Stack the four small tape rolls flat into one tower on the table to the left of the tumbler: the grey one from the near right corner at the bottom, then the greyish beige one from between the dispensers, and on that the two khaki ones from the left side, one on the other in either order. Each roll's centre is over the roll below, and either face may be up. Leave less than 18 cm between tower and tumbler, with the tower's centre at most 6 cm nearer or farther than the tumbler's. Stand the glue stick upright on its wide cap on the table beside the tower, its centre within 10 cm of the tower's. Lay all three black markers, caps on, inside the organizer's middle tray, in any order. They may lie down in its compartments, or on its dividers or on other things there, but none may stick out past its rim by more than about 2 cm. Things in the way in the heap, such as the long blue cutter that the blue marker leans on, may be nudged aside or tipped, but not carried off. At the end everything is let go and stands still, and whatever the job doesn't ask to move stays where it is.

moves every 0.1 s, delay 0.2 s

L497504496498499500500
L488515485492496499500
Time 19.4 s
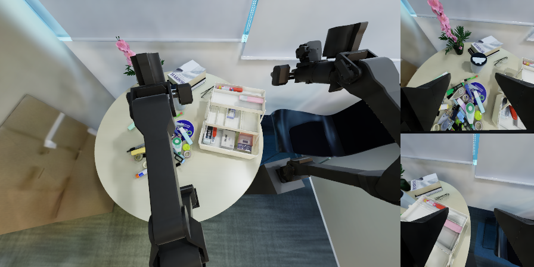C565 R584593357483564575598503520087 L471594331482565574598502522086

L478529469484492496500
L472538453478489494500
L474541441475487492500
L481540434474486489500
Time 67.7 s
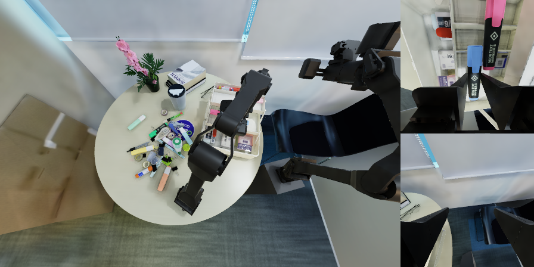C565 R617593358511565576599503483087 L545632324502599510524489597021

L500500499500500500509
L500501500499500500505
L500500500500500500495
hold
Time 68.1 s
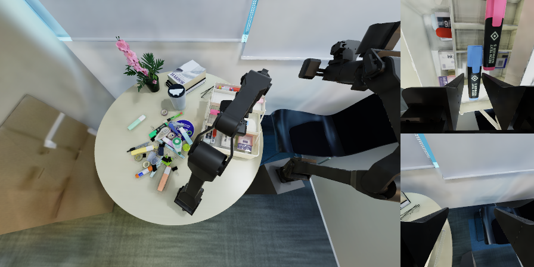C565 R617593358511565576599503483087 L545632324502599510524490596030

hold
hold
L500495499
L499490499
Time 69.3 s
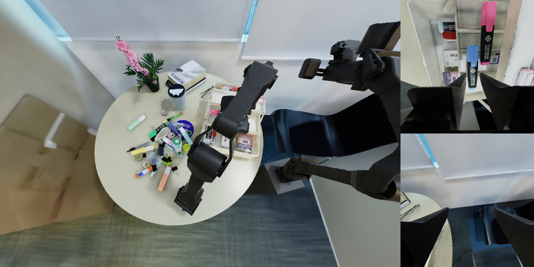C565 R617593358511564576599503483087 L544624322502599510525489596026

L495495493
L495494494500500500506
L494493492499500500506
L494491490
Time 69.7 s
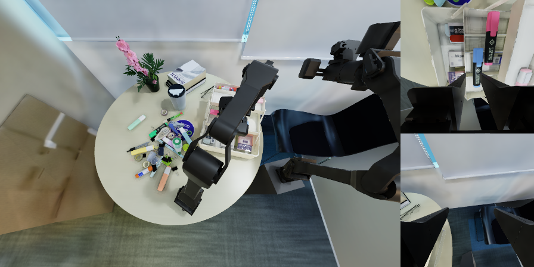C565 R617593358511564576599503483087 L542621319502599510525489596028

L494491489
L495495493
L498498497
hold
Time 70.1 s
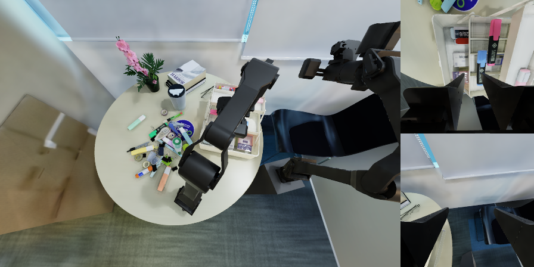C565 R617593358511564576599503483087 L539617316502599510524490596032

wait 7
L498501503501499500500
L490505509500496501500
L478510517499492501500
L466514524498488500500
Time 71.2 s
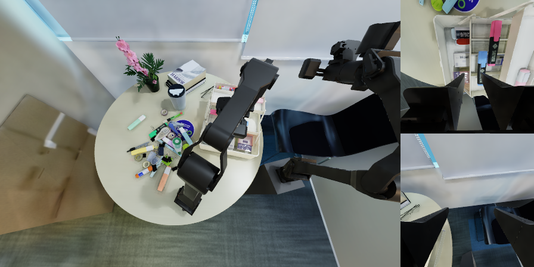C565 R617593358511564576599503483087 L539617316502599510523490597032

L456518528498485500500
L445522530498482500500
L435524529498480501500
L426527525497479500500
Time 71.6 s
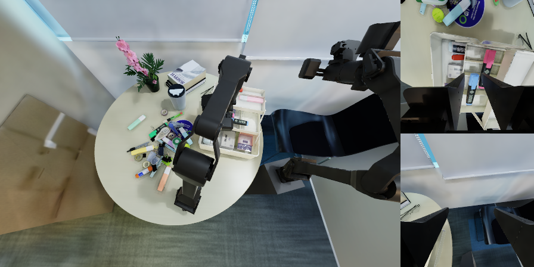C565 R617593358511564576599503483087 L524623326500600508505492599032

L420528518497478500500
L417528510497477499500
L416528502498477499500
L419527493498478499500
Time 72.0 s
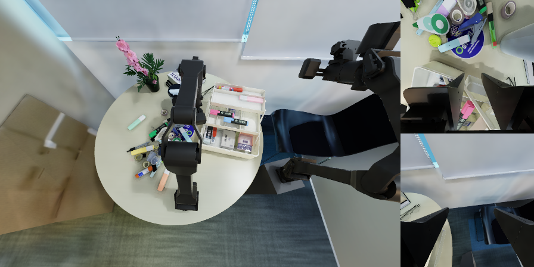C565 R617593358511564576599503483087 L494634335498600505475495597032

L424526486498479499500
L432524481498481499500
L441521479498483499500
L453518480498486499500
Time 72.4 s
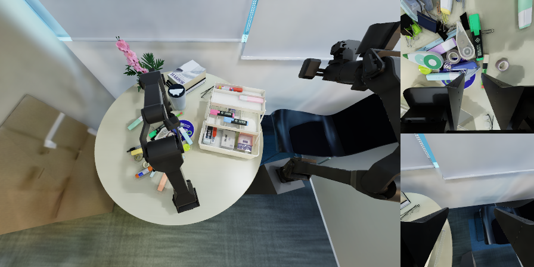C565 R617593358511564576599503483087 L462644332498600501447498585032

L467514483499490499500
L481508489500495499500
L493503495
hold
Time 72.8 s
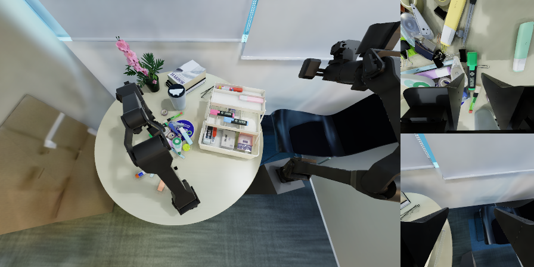C565 R617593358511564576599503483087 L445650325499600499433500574032

L501502500
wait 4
L501506501
L502512501
L502512502
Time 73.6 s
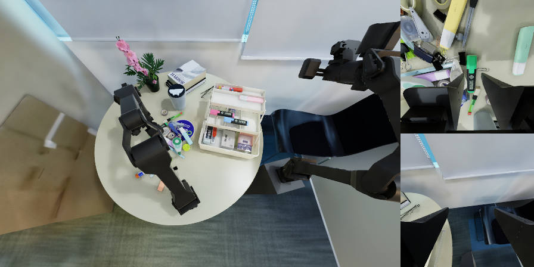C565 R617593358511564576599503483087 L444651325500600500433500574032

L501512501
L499514501
L500513500
L499510500
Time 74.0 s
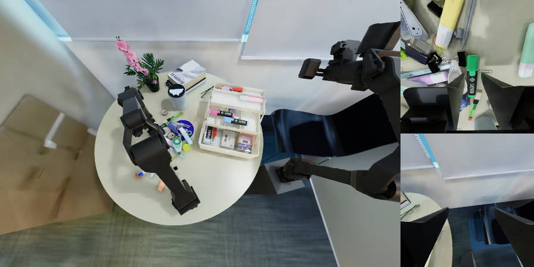C565 R617593358511564576599503483087 L445656325500600500433500574032

L500510500
L499508502
L497507503
L497503503
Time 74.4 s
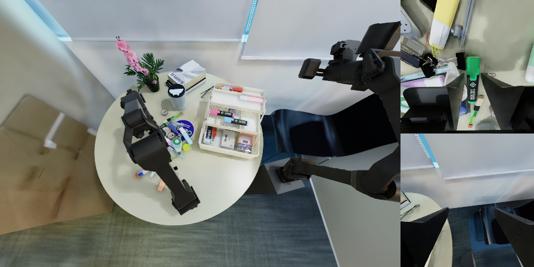C565 R617593358511564576599503483087 L444660325500600500433500574032

L499501501
L500500500500501500480
L500500500500501500480
L500499500500500501488
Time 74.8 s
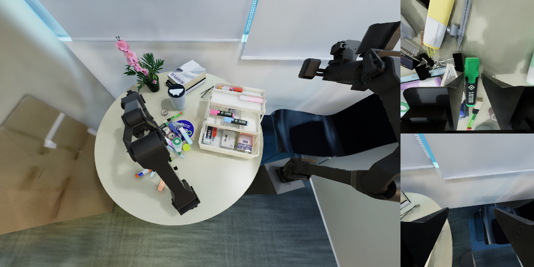C565 R617593358511564576599503483087 L444661326500600500433500574028

L500500500500500500491
L500501500500500500491
L500500501500500500491
L499498501
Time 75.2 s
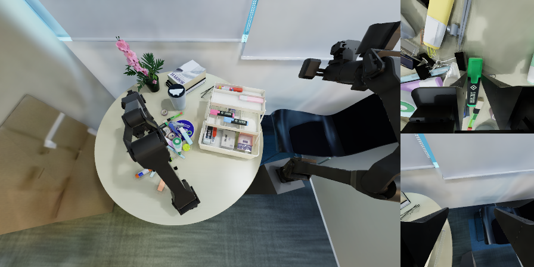C565 R617593358511564576599503483087 L444661326500600500433500574022

L498495502
L499491502
L498487501
L499490500
L500490500
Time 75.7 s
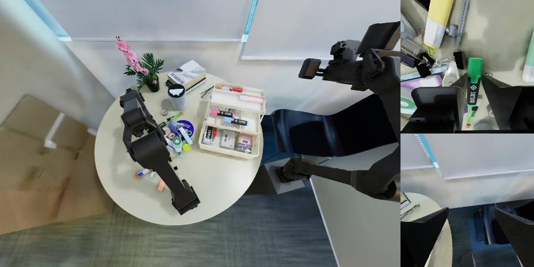C565 R617593358511564576599503483087 L443659327500600500433500574022

L500488500
L500484500
L500485499
L500485499
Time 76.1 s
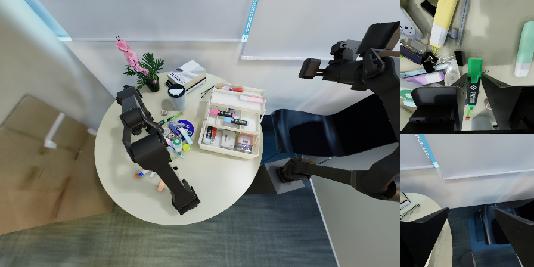C565 R617593358511564576599503483087 L443654327500600500433500574022

L501485500
L500490500
L500490500
L500488500
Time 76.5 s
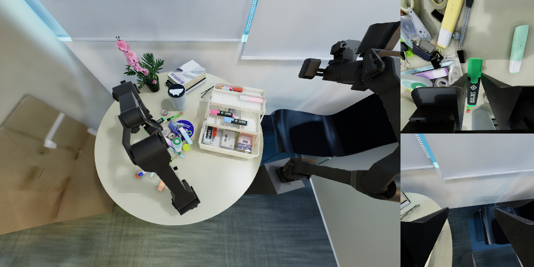C565 R617593358511564576599503483087 L443649327500600499433500574022

L500485500
L500484500
L500484500
L500485500
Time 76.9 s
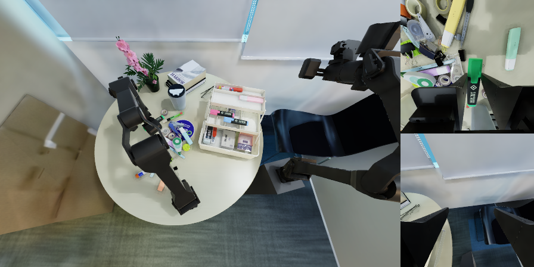C565 R617593358511564576599503483087 L443644327500600499433501574021

L500491500
L500490500
L501488500
L500485500
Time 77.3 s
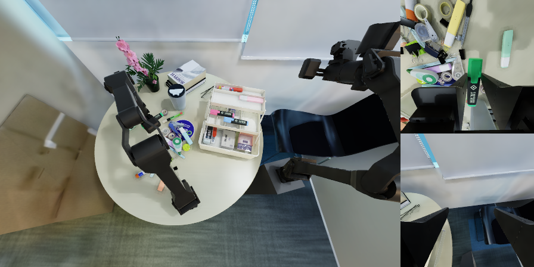C565 R617593358511564576599503483087 L443639327500600500433500574021

L500485499
L500485499
L501485500
L500491500
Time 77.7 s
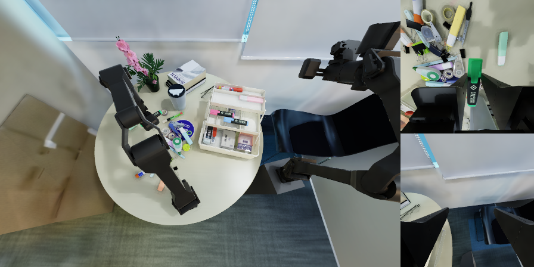C565 R617593358511564576599503483087 L443633327500600500433500574021

L500497500
hold
hold
hold
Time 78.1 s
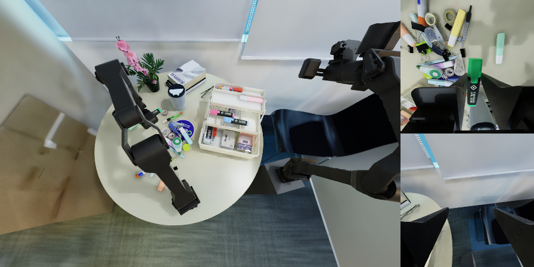C565 R617593358511564576599503483087 L443630327500600500433500574021

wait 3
L505499503500502500490
L521499508500507501490
L541498514501514501490
L561496518502521501490
L576495517502526501490
L587494511503530501490
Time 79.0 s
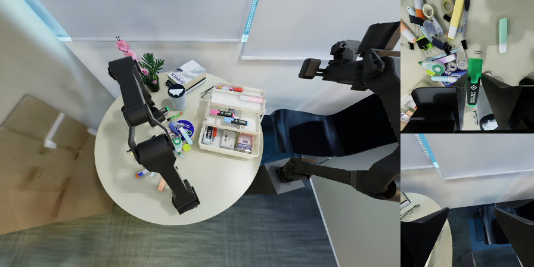C565 R617593358511564576599503483087 L454629331499600500443499582021

L592495502503531501490
L591496493503532501490
L586496484503530501490
L576497479503528501490
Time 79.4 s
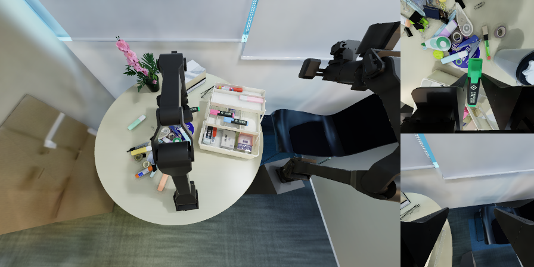C565 R617593358511564576599503483087 L489627333499600505481495598021

L562498477502523500490
L545499479502518500490
L526499486502511500490
L510500494501505500490
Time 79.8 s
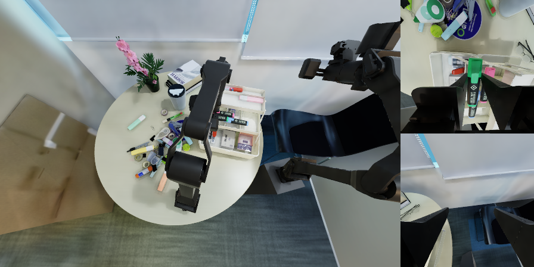C565 R617593358511564576599503483087 L518625325501600509518491598021

hold
hold
hold
hold
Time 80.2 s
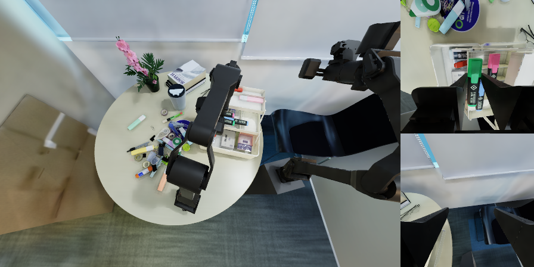C565 R617593358511564576599503483087 L522625323502599510525490596021

L500504500
L500507501500499500490
L500512501
L500514502
L501514501
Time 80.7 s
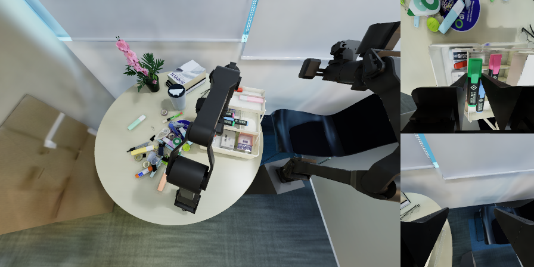C565 R617593358511564576599503483087 L522627323502599510524490596021

L500510501
L500507500
L499503500
hold
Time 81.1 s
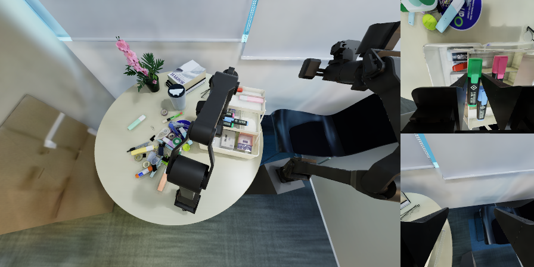C565 R617593358511564576599503483087 L522632323502599510524490597021

L500501500500500500514
L500501500500500500509
L500501500499500500505
L500501500499500500495
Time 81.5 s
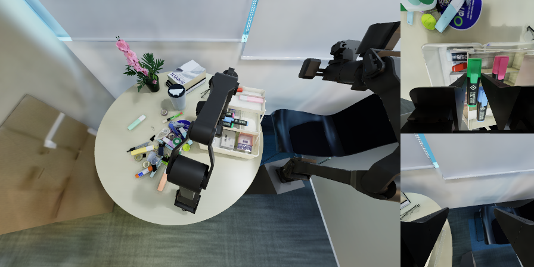C565 R617593358511564576599503483087 L522632323502599510524490597029

hold
hold
hold
L500494499
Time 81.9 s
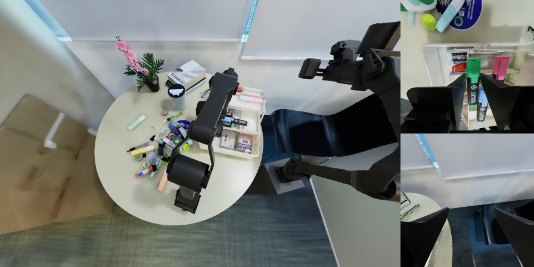C565 R617593358511564576599503483087 L522632323502600510524490597027

L500490499
L500487499
L500485499
L499485498
L499489498
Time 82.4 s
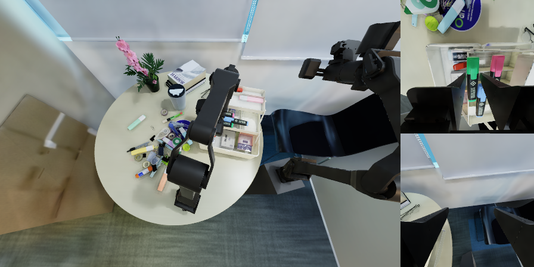C565 R617593358511564576599503483087 L522628323502600510524490597027

L500490499500500500478
L500489500500500500478
L500492500500500500489
L500497500500500500506
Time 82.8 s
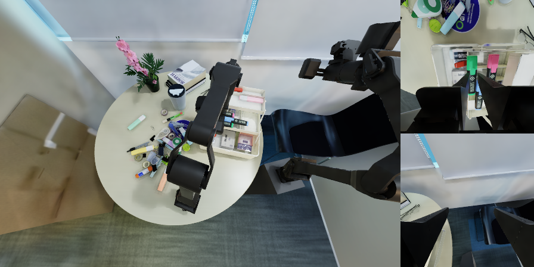C565 R617593358511564576599503483087 L522624323502600510524490597008

L500500500500500500505
L500500500500500500505
L500501500500500500505
L496503502500497499505
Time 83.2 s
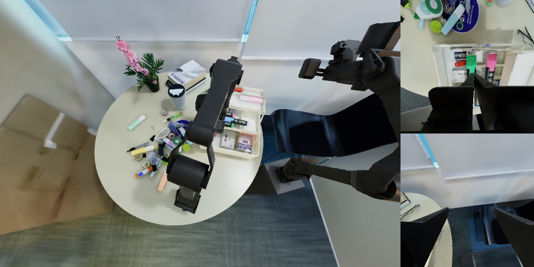C565 R617593358511564576599503483087 L522622322502600510524490597000

L483509506500489499505
L466518511499478497505
L451526513498467496505
L440532511498460495505
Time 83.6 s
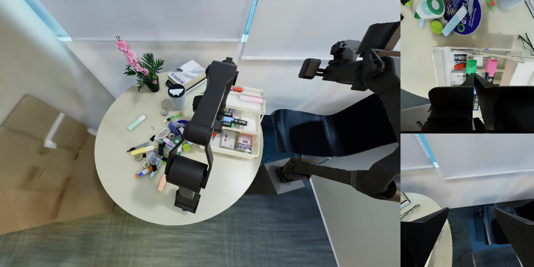C565 R617593358511564576599503483087 L518625324502600510514490598000

L432536505498456494505
L429537497498454494505
L430536490499454494505
L438533484499458494505
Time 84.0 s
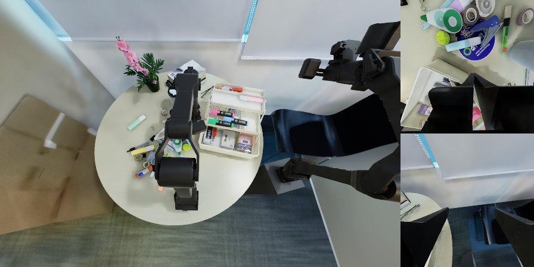C565 R617593358511564576599503483087 L493637327503600509459494591000

L448528481500464495505
L462521483500472496505
L478513489500483498505
L492505495500493499505
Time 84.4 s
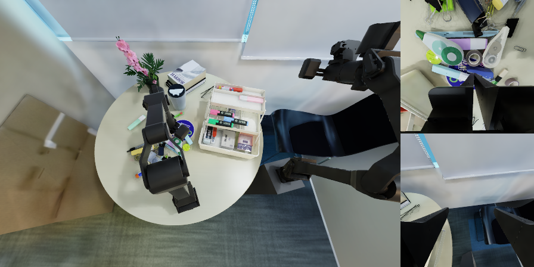C565 R617593358511564576599503483087 L469650321505599510417499555000

L499500499500499500505
L500500500500500500505
L499499500500500500505
L500499500500500500505
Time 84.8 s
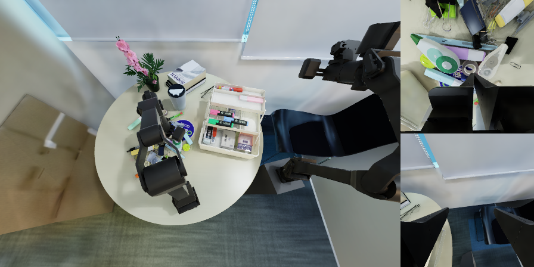C565 R617593358511564576599503483087 L466652319505599510411500546000

L500500500500500500505
L500500500500500500505
L502504500501500500505
L505510499501500500505
L505509497500500500505
L502509498500500500505
L500513500500500500505
L500512499499500500505
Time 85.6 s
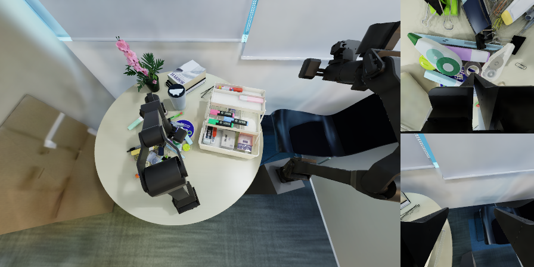C565 R617593358511564576599503483087 L467655319505599511411500546000

L500509500499500500505
L501508500500500500505
L500509500500500500505
L500506501500500500505
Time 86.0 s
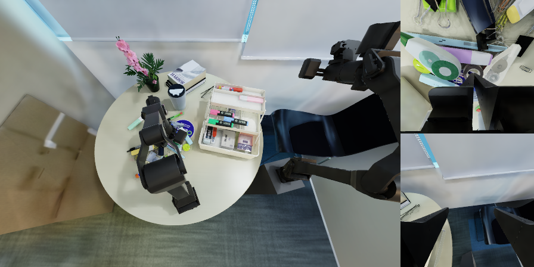C565 R617593358511564576599503483087 L467658319505599511411500546000

L500504500499500500505
L501502500499500499505
L500501500500500500521
L500500500500500500521
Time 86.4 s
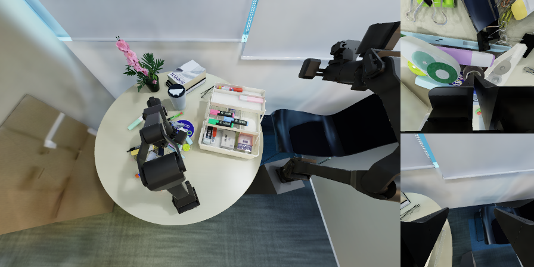C565 R617593358511564576599503483087 L467660319505599511411500546000

L501501499500500500510
L500501499500499500509
L500500499500500500509
L500501499500500500509
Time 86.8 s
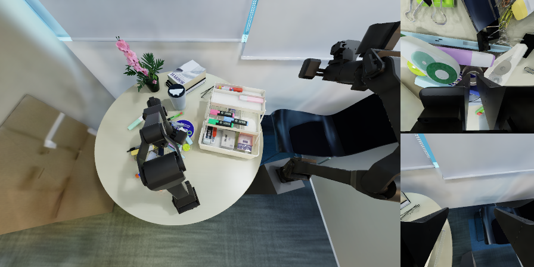C565 R617593358511565576599503483087 L467661319505599511411500546012

L500498500500500500509
L500496500500500500509
L500490501500500500509
L500486500500500500509
L500490499500500500509
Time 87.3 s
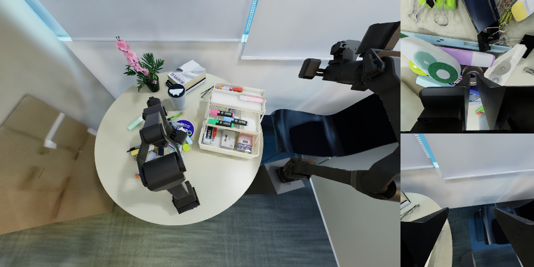C565 R617593358511564576599503483087 L467660319505599511411500546012

L500490500500500500509
L500487500500500500509
L500484500500500500509
L500484500500500500509
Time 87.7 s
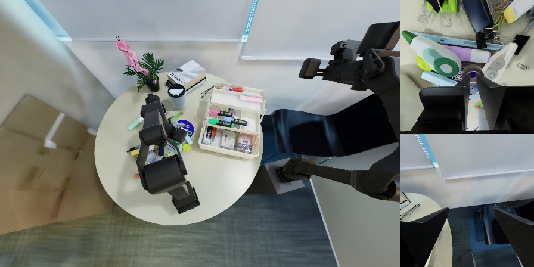C565 R617593358511564576599503483087 L467655319505599511411500546012

L499485500501500500509
L500491500501500500509
L500498500500500500509
L500500500500500500509
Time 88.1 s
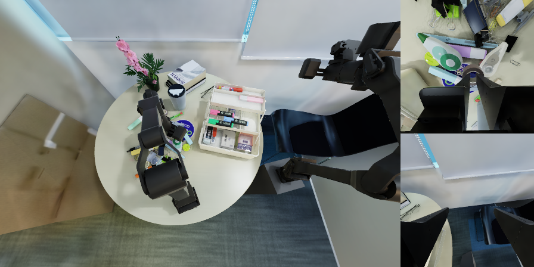C565 R617593358511564576599503483087 L467650319505599510411500546012

L500500500500500500509
L500500500500500500509
L500499500500500500509
L500500500500500500509
L499499503500500500509
L496498508500500500509
L494496517500501500509
L491495524500501500509
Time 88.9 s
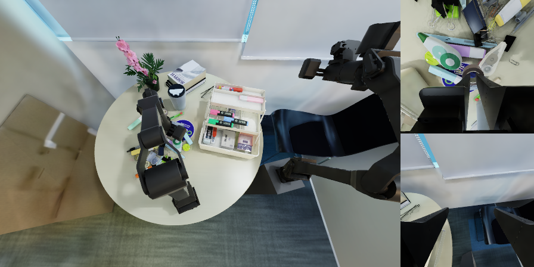C565 R617593358511564576599503483087 L467649320505599510411500546012

L489493531500502500509
L487494535500502500509
L486496536500502500509
L486499537500502500509
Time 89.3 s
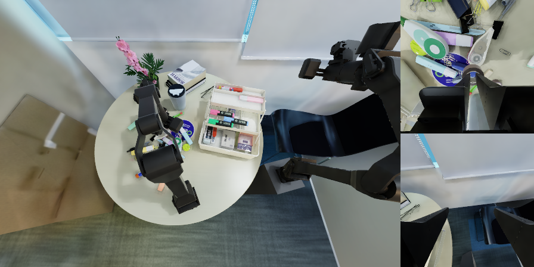C565 R617593358511565576599503483086 L463647330505599510412500547012

L487501536500503500509
L487503534500502500509
L489504530500502500509
L490505526500502500509
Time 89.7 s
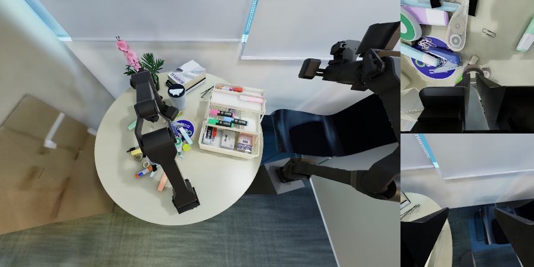C565 R617593358511565576599503483086 L458647345505599510414500550012

L492505521500502500509
L495504515501501500509
L497503509500501500509
L498502503500500500509
